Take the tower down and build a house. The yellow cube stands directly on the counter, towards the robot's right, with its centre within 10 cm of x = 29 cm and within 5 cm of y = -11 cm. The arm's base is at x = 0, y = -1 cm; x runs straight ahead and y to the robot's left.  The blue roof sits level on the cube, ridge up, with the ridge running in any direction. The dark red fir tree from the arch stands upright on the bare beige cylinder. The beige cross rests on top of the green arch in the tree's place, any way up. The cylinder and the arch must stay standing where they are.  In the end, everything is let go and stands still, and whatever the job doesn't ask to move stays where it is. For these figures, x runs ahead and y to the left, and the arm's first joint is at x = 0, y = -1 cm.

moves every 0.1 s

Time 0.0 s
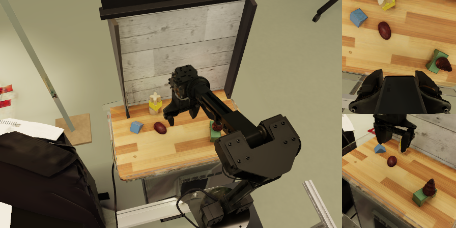C556 R505655351502600500408501461052

R495500507501498501500
R492500514501497501500
R486500522503492502500
R481502529504489503500
R486503521503493503500
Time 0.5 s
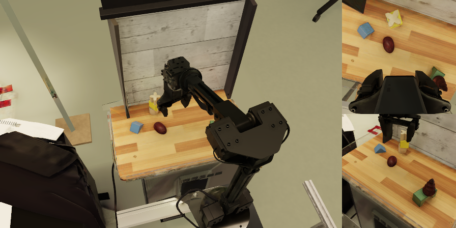C556 R500655360499600505414502449052

R486504520502493503500
R482504526503490504500
R482504526503491503500
R484506523502492503500
R485507522503491503500
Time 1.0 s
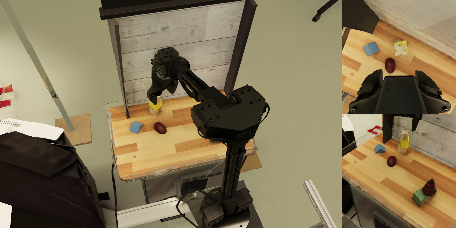C556 R491656371493599511425502434052

R487507519502493503500
R493505511500497502500
R495505508501498502500
R495507509
R495508508500499501500
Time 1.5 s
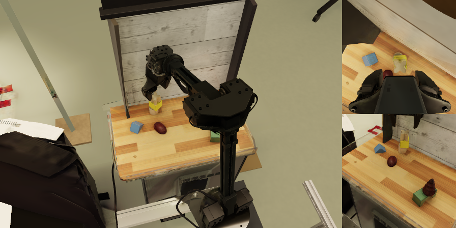C556 R487659377490599513430502428052

R496507507500498501500
R498504504
R499505502
R500507501
R501508501
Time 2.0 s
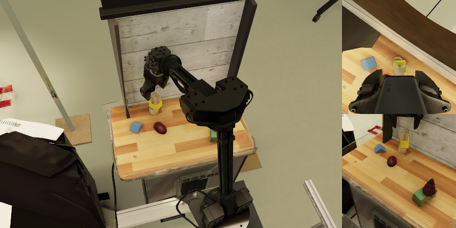C556 R486661378489598514432503427052

R501509500
R501506500
R501503500
hold
hold
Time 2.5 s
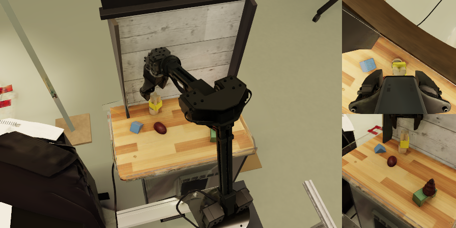C556 R485662379488598514432503427052

R501502500
hold
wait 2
R504510501
R506519501
R506524500
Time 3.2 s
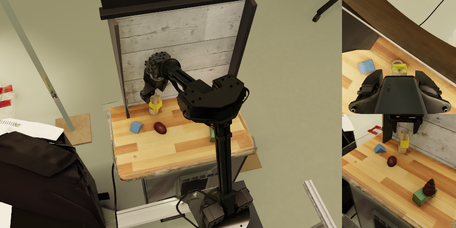C556 R485666379487598515433502426052

R505524500
R503519500499501500492
R502514500499501500492
R501507500500500500472
R502502500500500500476
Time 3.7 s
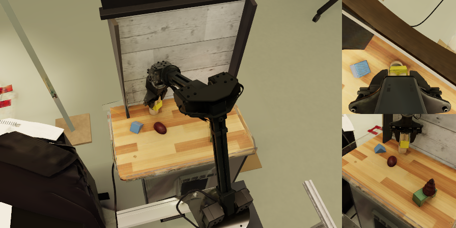C556 R486673379487598514432502426031

R501500500500500500487
R502500500500501500493
R501500500500501500493
R501500501500500500493
R501492502
R500486503
R500478503
R501473501
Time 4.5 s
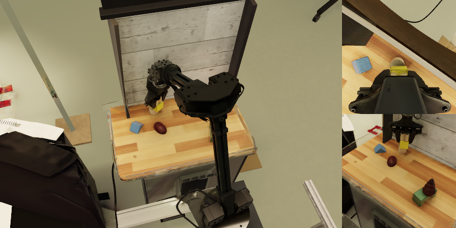C556 R487672378489599509433499426028

R499479502
R499487503
R500494502
R500495502
R500495502
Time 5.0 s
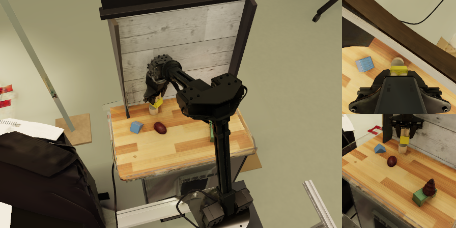C556 R486669378488599511433500426029

R500495501
R501497501
hold
hold
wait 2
R509500499500503500490
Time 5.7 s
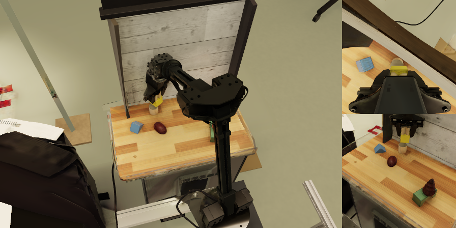C556 R487667379487599511432500426029

R518501499500505500490
R530503498500509500490
R537506497500512499490
R531505498500510500490
R531505498500510500490
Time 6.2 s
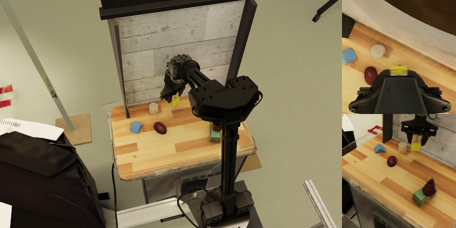C556 R501668379490599513422501437028

R534507497500512500490
R535508497500513500490
R535508497500514501490
R536510497500515501490
R535510497500514500490
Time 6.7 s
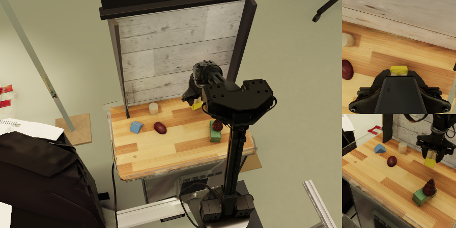C556 R518671378493599516410501456028

R533512496500512500490
R528513496500511500490
R524513496499510500490
R515510497499506501490
R510512497499504501490
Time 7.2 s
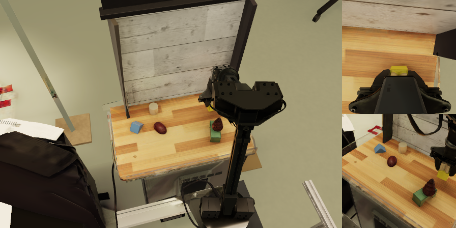C556 R530673378496598519405502470029

R509513497499503500490
R507515496498503500490
R506513497498503501490
R504512497
R502512497
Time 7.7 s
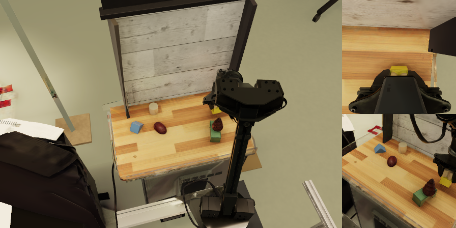C556 R533677378497598519403502475029

R500512497
R499513497
R499511497
R499509497
R499507497
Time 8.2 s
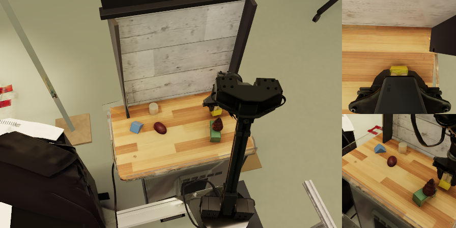C556 R533679378497598519403502475029

R499506497
R499505497
R499505498
R499504498
R500502499
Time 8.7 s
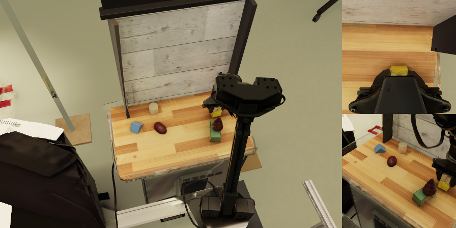C556 R533680378497598518403501475029

hold
hold
hold
R499500500500500500516
R499500500500500500516
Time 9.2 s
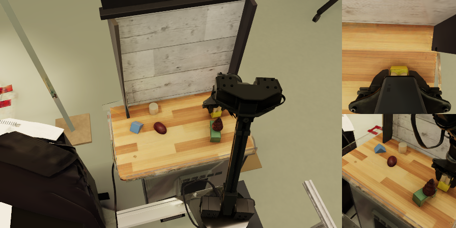C556 R533681377497598518403501475037

R500500500500500500511
hold
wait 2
R500485502
R501470505
R501463503503499500500
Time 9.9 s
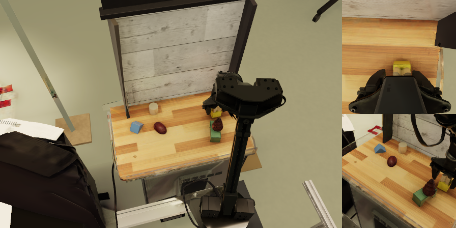C556 R532678376495599514403499474043

R501460501506499500500
R501462487507497501500
R499462477509494502500
R499471473509495502500
R499481476507496502500
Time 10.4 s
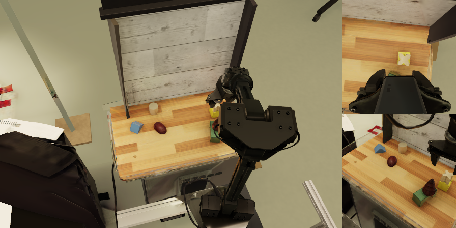C556 R532662369491596525406500467043

R500488480506497501500
R501491490504499500500
R500496492503499500500
R499500490503498501500
R499500490503499501500
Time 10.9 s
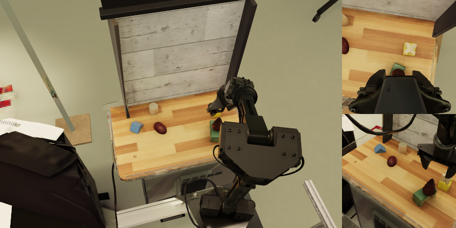C556 R532661362489595529407500463043

R500498492
R500500496
R501503499
R500504500
R500505499
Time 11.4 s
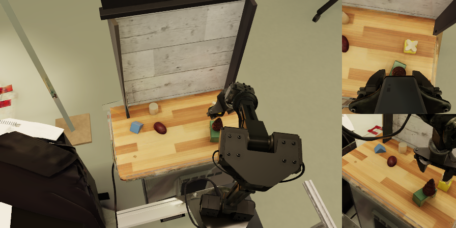C556 R532662360489594532407501463043

R500503499
hold
hold
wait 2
R499508501
R498517499
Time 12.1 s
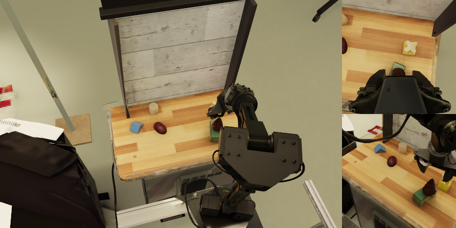C556 R532663361489593534407502464043

R498522498
R498522498
R498517498499499500493
R498513498499499500493
R499507499499499500472
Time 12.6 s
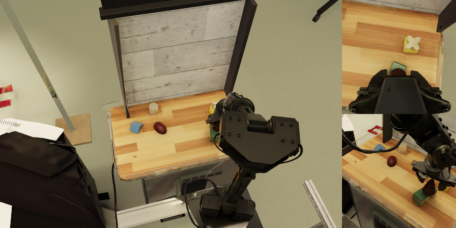C556 R532671361489593534407502464031

R499504499499500500476
R499502499499500500487
R499502499499500500493
R498502499499500500493
R499502499499500500493
R499494501
R500487504
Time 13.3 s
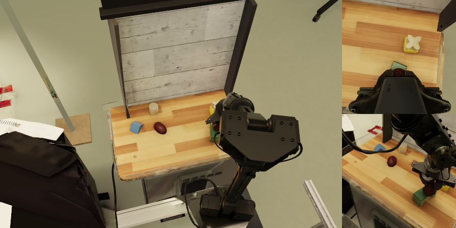C556 R532671360489594533407501464020

R500479503
R500473502
R501479504
R502489505503500500490
R501495502
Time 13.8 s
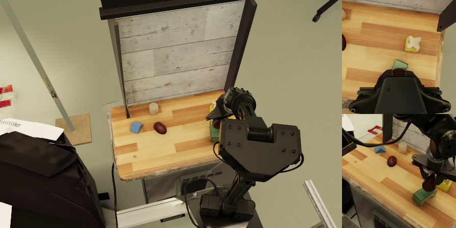C556 R532667360488595530407500464020

R501495502
R500496502
R501495502
R501496501
R500497501
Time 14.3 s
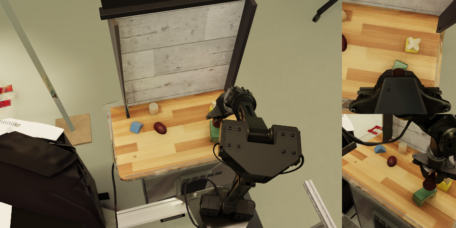C556 R532666360488594530407500463020

hold
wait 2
R491500504
R482500508
R472501511
R466502513
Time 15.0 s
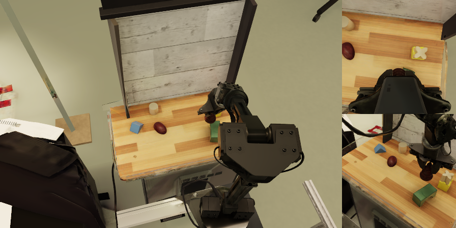C556 R524663364488594532406500465020

R468502512
R468505512
R466505513
R465505513
R464506513
